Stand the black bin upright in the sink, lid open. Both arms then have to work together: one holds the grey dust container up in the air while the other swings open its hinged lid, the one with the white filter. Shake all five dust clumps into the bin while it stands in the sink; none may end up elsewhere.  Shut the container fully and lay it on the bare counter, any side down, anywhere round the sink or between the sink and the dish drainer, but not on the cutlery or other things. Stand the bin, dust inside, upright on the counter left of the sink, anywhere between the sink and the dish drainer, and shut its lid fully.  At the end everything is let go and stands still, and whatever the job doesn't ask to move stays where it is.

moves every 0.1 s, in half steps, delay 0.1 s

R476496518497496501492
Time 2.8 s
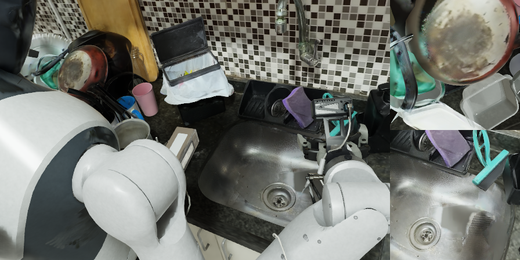C543 R546635377509530595600500490121e476655294 L348598480560561552563505422121e285612393

R451494536494494503492
R440492544492490502495e507482465
R440492544492490502490e515474453
R439500541487490502491
R438496543489490503495
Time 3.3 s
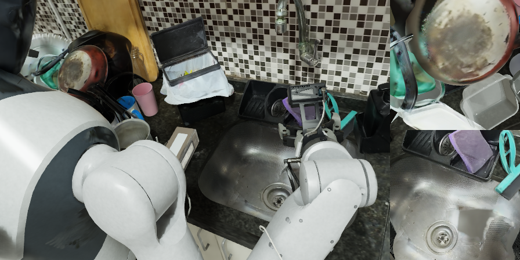C543 R534633386503536593600503495108e478652289 L348598480560561552563505422121e285612393

R440492544492490502491e530480480
R441490546493490500491e537474480
R440496544488490500494
R441494546490490501490
R446490549492488502491
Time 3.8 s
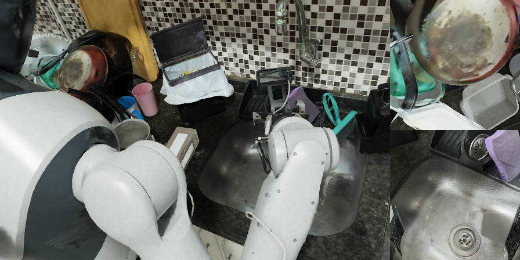C543 R519632398495543590600506502095e485648287 L348598480560561552563505422121e285612393

R449490549492488502495e560470507
R452488551493490500491e568462510
R453492553491490499491
R457490554493490500495
R464490558493492500494
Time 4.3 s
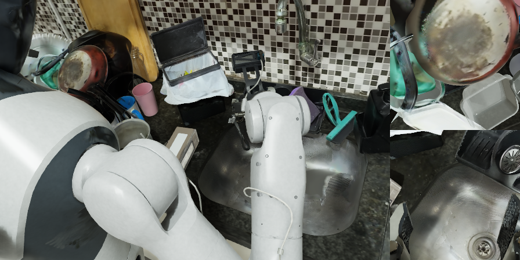C543 R507630411486549586599510510081e500642293 L348598480560561552563505422121e285612393

R467490562493492500494
R470488559496492500500
R475488562495492501494e549466563
R477488568495492501494e545470574
R481488565494492499500
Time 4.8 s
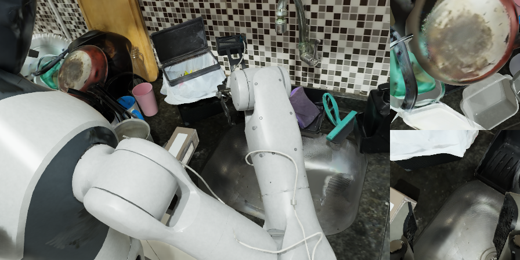C543 R498629426479554581598514516072e513635307 L348598480560561552563505422121e285612393

R481488568495494501494
R481486572495494504494
R480486574495492504500
R480486574496492502494e507474583
R480488574495492501495e506468577
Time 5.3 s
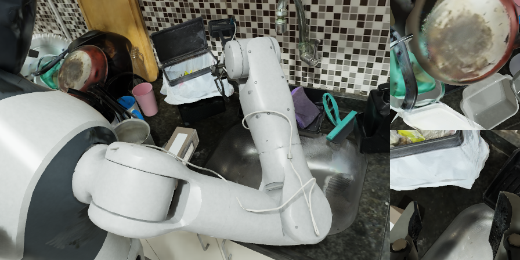C543 R493627443473559576596517521064e516632329 L348598480560561552563505422121e285612393

R484490572495494501500
R481488572494494503493
R478490573494492503494
R480488570496492502500e491462567
R487492543e501464538
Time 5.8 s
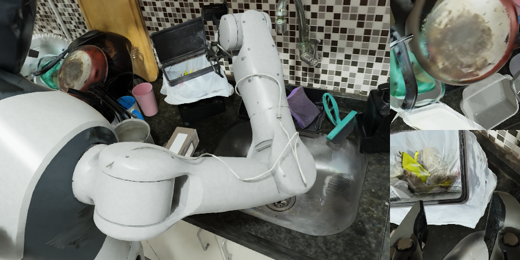C543 R489626461467562571594520526055e514626348 L348598480560561552563505422121e285612393

R494492534497498501494
R493496535495498501494
R489494535
R490494529499496502500
R492496521e503474515
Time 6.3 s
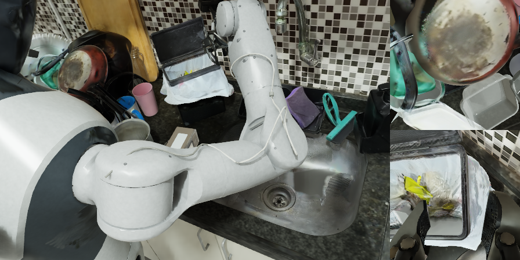C543 R487624470465564568593522528049e513620357 L348598480560561552563505422121e285612393

R494498518e506474510
R504500514497500498500
R502500513
R496496514
R495498513
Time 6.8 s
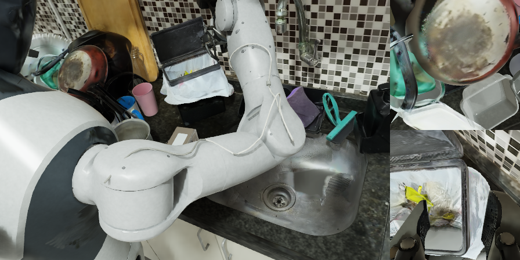C543 R486624474463565567593523529049e512616360 L348598480560561552563505422121e285612393

R497498510500498500500
R499498506e505484503
Re507486500
R506500501
R504500500
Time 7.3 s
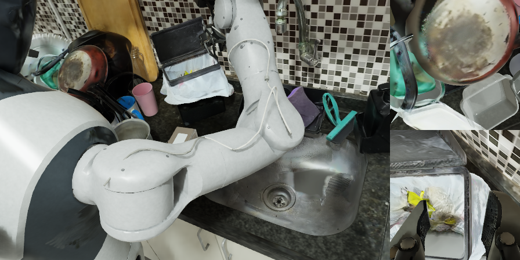C543 R485624476462565566592523530049e512614361 L348598480560561552563505422121e285612393

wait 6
R499526506500500500494
R497546510500500500494
R493556508
R492542507
R494532503
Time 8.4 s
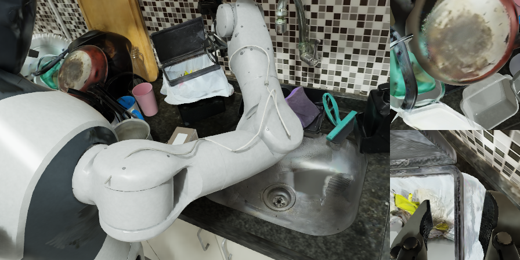C543 R485631478463565567593523530044e512616361 L348598480560561552563505422121e285612393

R495528501
R496526500
R496522500
R496520500
R497518498
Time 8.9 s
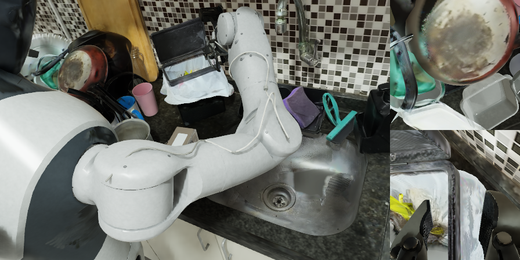C543 R485636478463565567593523530044e511618360 L348598480560561552563505422121e285612393

R497518498
R497516498
R498514499
R498508499498500499460
R498506499498500499460
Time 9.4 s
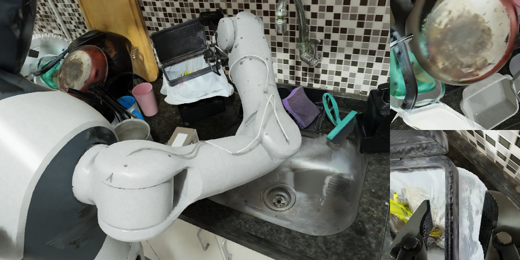C543 R485639478463565567593523530037e511619360 L348598480560561552563505422121e285612393

R498502499500498500471
R498502499500498500491
R497502501499500502492
R497502501499500502492
R498500499500500500492
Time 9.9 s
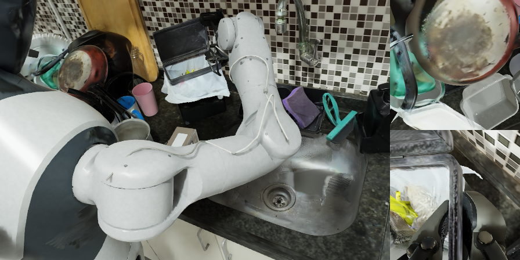C543 R485639478463565566593523530009e511619360 L348598480560561552563505422121e285612393

R498500499
hold
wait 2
R499454497
R499408495500502500492
R500370500504504500492
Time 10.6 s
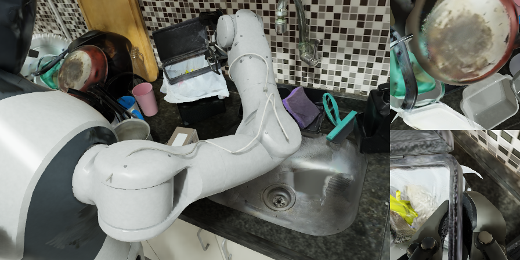C543 R484636477463567565593524529009e511618360 L348598480560561552563505422121e285612393

R498366499506504501492
R504398472504506500493
R511426449505508499493
R519462435504508498493
R521486431503508499493
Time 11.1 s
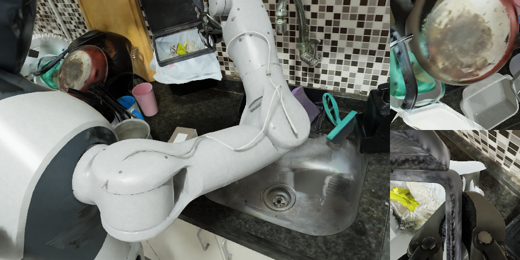C543 R485613469466566568594523524008e515611359 L348598480560561552563505422121e285612393

R521500429502508501493e541500425
R515498453e532488445
R523498453502506497493
R521494440501508498493
R522496430501508498493
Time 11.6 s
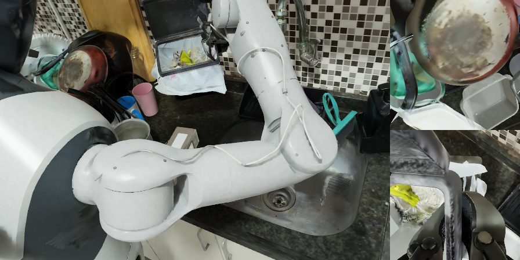C543 R489613454470565569595524519008e523611344 L348598480560561552563505422121e285612393

R516496456501506498493
R516496456503506499493e517486443
R516496440503508499493e518482425
R526502427501510498493
R517498454501506498493
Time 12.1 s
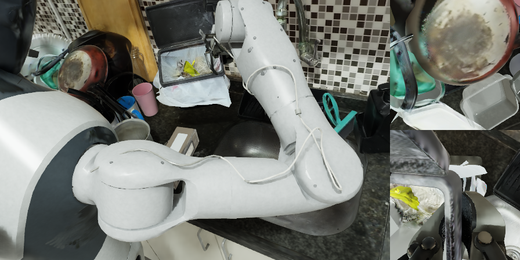C543 R492613439474565571596524514008e527609328 L348598480560561552563505422121e285612393

R520498454501508498493
R521498440503508499493
R529500431501510498493
R521500456499508497493
R527500458499508497493
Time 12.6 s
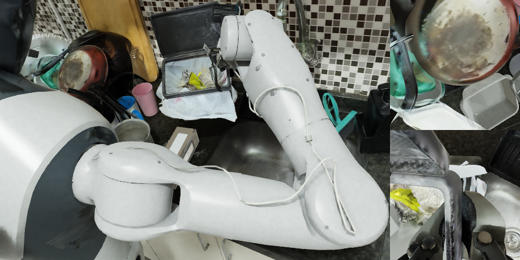C543 R496614425478565572597524508008e527604309 L348598480560561552563505422121e285612393

R531498446503510499493
R543502435502514497493
R531504458499510495493
R537508459498512496493
R542508452500516500493
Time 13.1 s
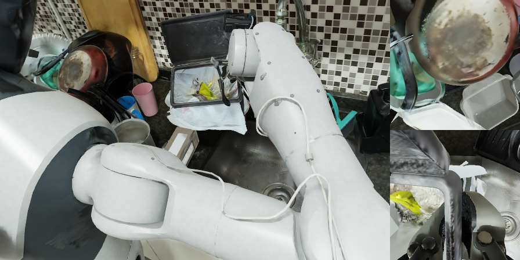C543 R502614414483565574597524501008e523591290 L348598480560561552563505422121e285612393

R556516443498520496493
R548530449498520496493
R544542456499524497493
R530540464499518497493
R522548474499518497493
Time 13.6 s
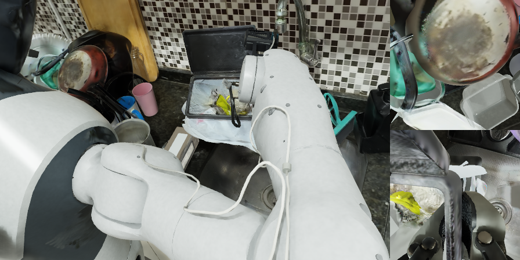C543 R512622402496565576596524485008e512574276 L348598480560561552563505422121e285612393

R517558482501520498493
R510568483500520500493e496482502
R504542489499512502493e500486504
R504546489497510501493
R510558490501516498493
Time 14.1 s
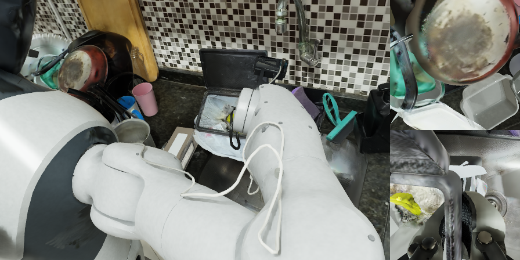C543 R516635398508565575592523470008e510570275 L348598480560561552563505422121e285612393

R505572487499518502493
R498546492499512502493
R499544495502512501493
R504556493503516499493
R503574488499518502493
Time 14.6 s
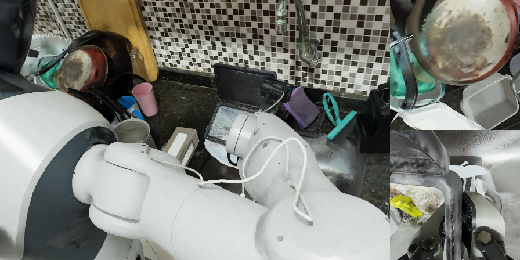C543 R519649396521564574587523456008e514574278 L348598480560561552563505422121e285612393

R497544494499510502493
R499544495501512503493
R506554494503520499493
R501564491499520502493
R496552495501516503493
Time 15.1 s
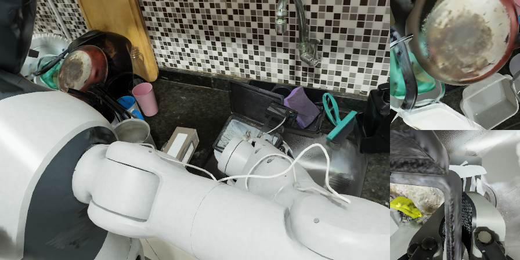C543 R521664392532565569578522442008e519582283 L348598480560561552563505422121e285612393

R498538496502514501493
R498532496500510500493
R497524501502508501493
R499518502502508501493
R502514501501506498493
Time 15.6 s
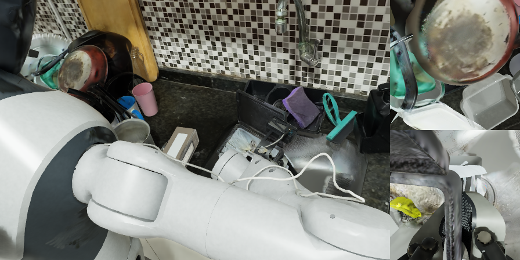C543 R521673391539566564571523433008e522590287 L348598480560561552563505422121e285612393

R501508503
R500506504
R502506504
R502508504
R501508505
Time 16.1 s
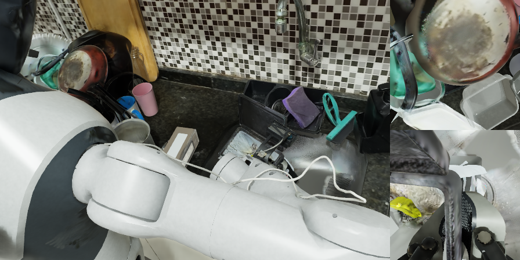C543 R521676390541566563570523432008e523593289 L348598480560561552563505422121e285612393

R500508504
R502504501
hold
hold
hold
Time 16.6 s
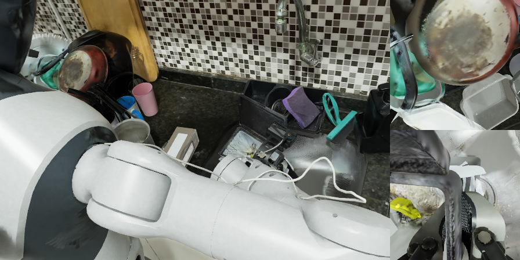C543 R521677391541565564570523432008e523594289 L348598480560561552563505422121e285612393

R498496499493498508493
R498488499488496516493
R497490501486496520493
R501492505485494517493
R505496507485494517493
R505498507484494519493
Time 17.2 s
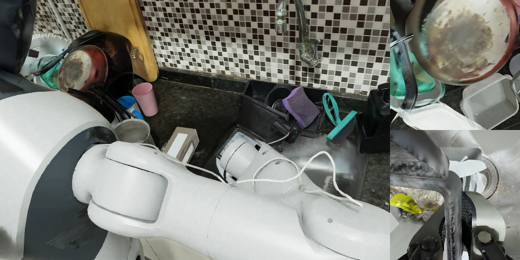C543 R519677390527578556569525432008e522591288 L348598480560561552563505422121e285612393

R503498506484494519493
R499500509486494520493
R495504509489494519493
R493508508490494517493
R490512506494496510493
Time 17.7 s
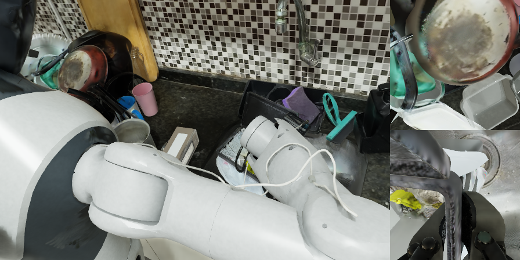C543 R521678391511588546568527432008e523593289 L348598480560561552563505422121e285612393

R487516502497498505493
R482520499
R480522495499498506493
R476522493498498508493
R474520489495498509493
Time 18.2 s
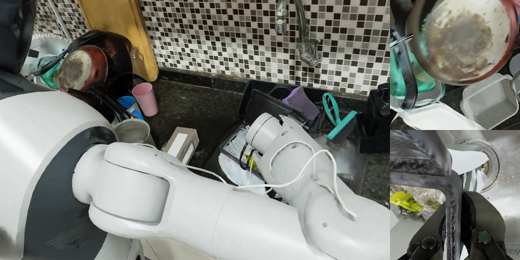C543 R523679393511588546569527432008e523594290 L348598480560561552563505422121e285612393

R472520488495498509493
R472518488495498509493
R472518488495498509493
R472518488495498509493
R472518488495498509493
R472518488495498509493
R472518488495498509493
R472518488495498509493
R472518488495498509494
R472518488495498509494
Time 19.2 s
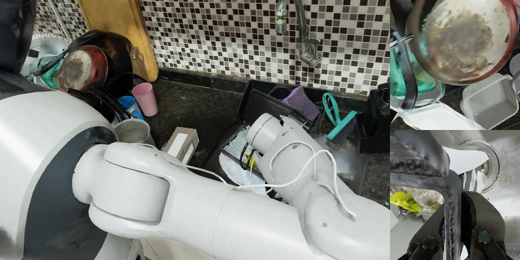C543 R523679393511588546568527432008e523595291 L348598480560561552563505422121e285612393

R472518488495498509493
R472518488495498509493
R481516496492498509493
R492516502490498513494
R495514504490498513494
R490510501495500509494
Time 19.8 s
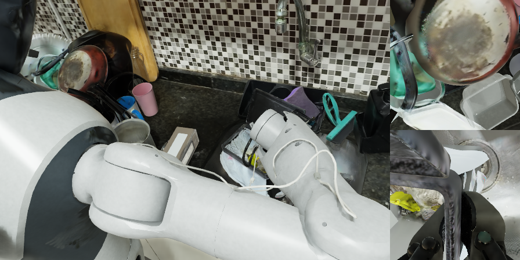C543 R524680394508590544568527432008e524596292 L348598480560561552563505422121e285612393

R490508501496500507494
R494508503496498507494
R495506504494498506494
R497504505495500504494
R499502506497500505494
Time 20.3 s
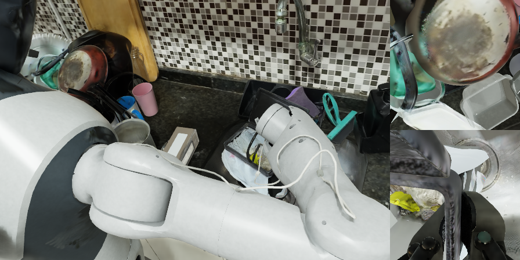C543 R526681395505591540567527430008e525598294 L348598480560561552563505422121e285612393

R502500508
R500498507
R496498507501500503534
R496498507501500503534
R500496504500500500525
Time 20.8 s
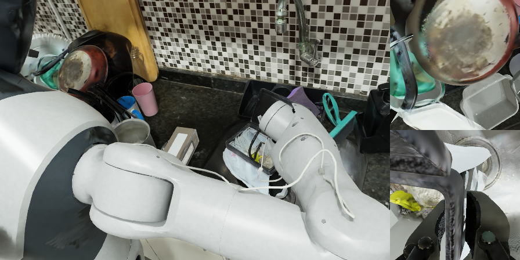C543 R526681395503592539566528430025e525600295 L348598480560561552563505422121e285612393

R502496504501500498507
R501496505
R500496504
R501496503
hold
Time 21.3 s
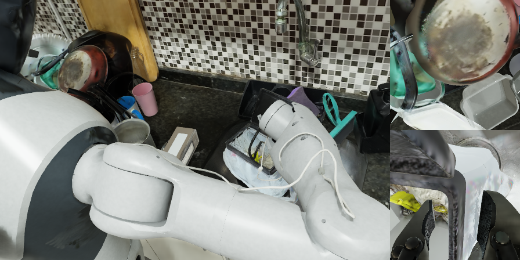C543 R526681396503592539566528430040e525600295 L348598480560561552563505422121e285612393

hold
hold
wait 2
R501470498502498501500 L527498497494498494500
R505440496502496501500 L554494494489496491500
R511426497503496499500 L568494491489498491500
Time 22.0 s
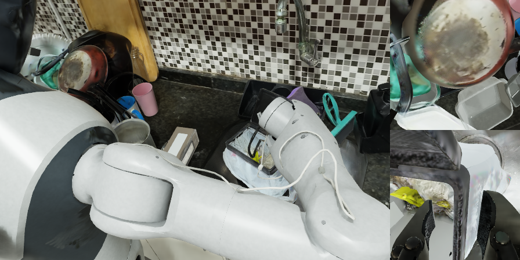C543 R525677395502592539566528431040e525599295 L352598479561560551564500424121e285611393

R510450499 L543496493492500493500
R495456504504496498500 L545498494490498494492
R480448507503492499500 L563492495487494490492
R481442510504492500500 L571492490489498491495
R466458519504494500506 L566494490489498491495
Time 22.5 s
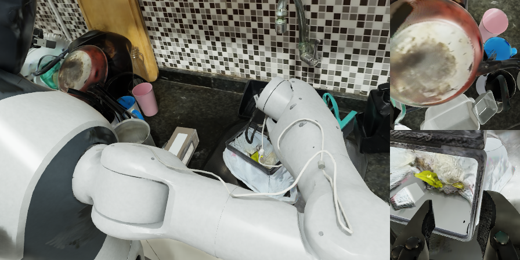C543 R523663396500591541570530435040e524595292 L366597478564560547567486427114e285605398

R448472525504492500506 L565494492487498490500
R433478533503488502500 L565494492487498490500
R455486522503492502500 L542498495492498493500
R452484523503492502505 L542498492494498494500
R444482525503492499505 L556494491489496491500
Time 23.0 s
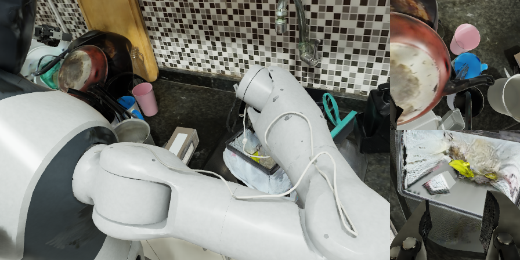C543 R512657401497590543573531440047e525598296 L381595476568559544567473431110e285597404

R431478532506488501500 L567494488487498490500
R453486521503492502500 L542498495492498493500
R453490514500492500505 L542502492491498495492
R438490515498490499505 L558500488487496490492
R424490516497488501500 L565502484487496490495
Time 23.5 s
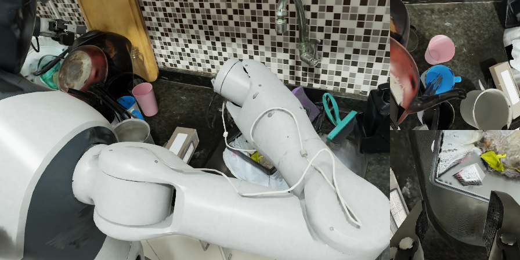C543 R499653406494590544577532445053e527601304 L394594474572557541567460437105e287588409

R427494511495490497510 L561508482485496489495
R432494505492490491509 L563514479484496488495
R429496498487490486506e502338589 L561516478484496491500
R429502487483490481510e486330603 L558520476484496491495
R437508477481490477510e472340608 L556522475485496489500
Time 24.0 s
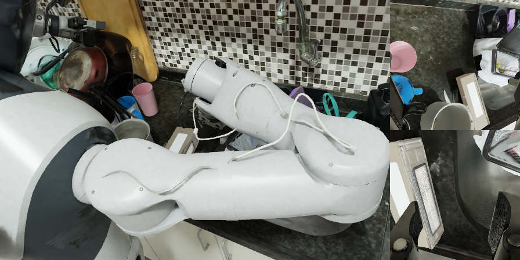C543 R479653408487591539582532452065e529587318 L411594470577552537564445446097e291577415

R446512478481490477506e459374603 L556524472483496490500
R467506490489492487500 L534518481489498496500
R459510490491490492509 L534518481490498494495
R445516484486490492509e457452579 L546518476486496488495
R434518482484490491506e443448590 L551524467485496489500
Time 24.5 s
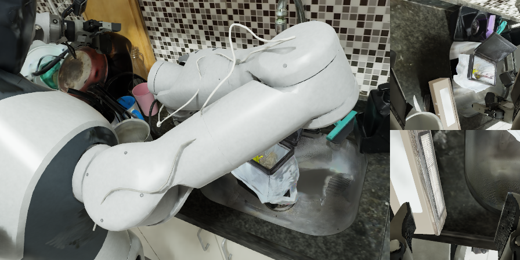C543 R465656403496597525587516454078e522564338 L423598465580549534559432457091e296571420

R459510490490492490500 L536518477490498494500
R465508493492492493509 L530516480491500495500
R465510493491494495509 L530512485491498495500
R466510492491494495505e444458544 L527514481491498495500
R472508493493496496500e440450535 L522510485494498494500
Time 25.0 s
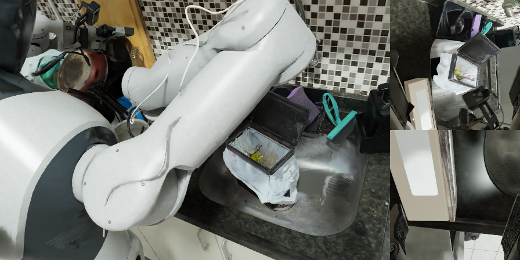C543 R454658400500599516591507459090e512557353 L432602460583546532556425465090e301566424

R487506499497496494500 L517510487495500497500
R488506500498498496500 L515506490497500498500
R488504497497498498500e459468515 L511504493497500498500
R488504497e452460511 L509506492
R497502501 L510504494497500498500
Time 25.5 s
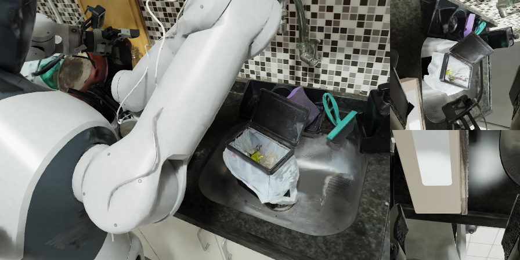C543 R449660398501599512592503461090e501549359 L436603458584545532554422468090e304565427

R496502500498500496500 L510504494
R493502500e457470507 L507504495498500499500
R490502501498498499500e446462506 L507504495497498498500
L505502496
L503502495
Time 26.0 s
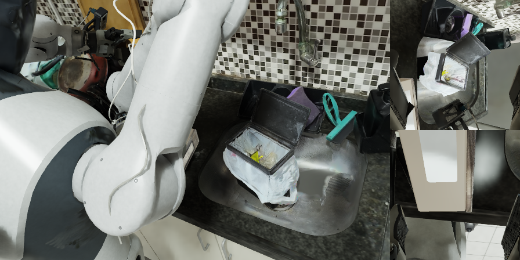C543 R447660398503599510593501462090e492542361 L437604457584544531553420471090e306564428

hold
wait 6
R488524500500500500506
R478542501500498500506
R478546494e460514541
R484536495e461506531
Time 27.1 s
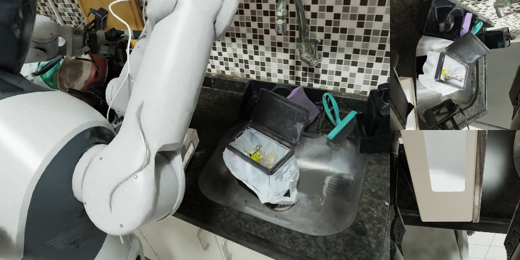C543 R444665399503599511593502462095e489544365 L438604456584544531553420471090e306564428

R497530498
R498526499
R499524497
R499520497
R499516497
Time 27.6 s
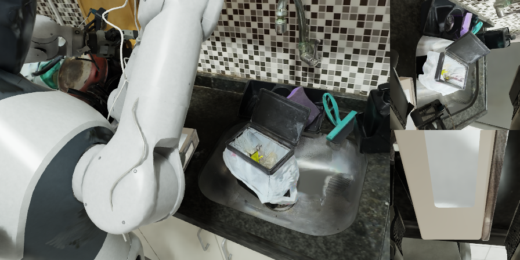C543 R443672399503599510593501462095e484546370 L438604456584544531553420471090e306564428

R499514497e488504509
R500514500e488504509
R503514499
R500512500
R499508497500500500460
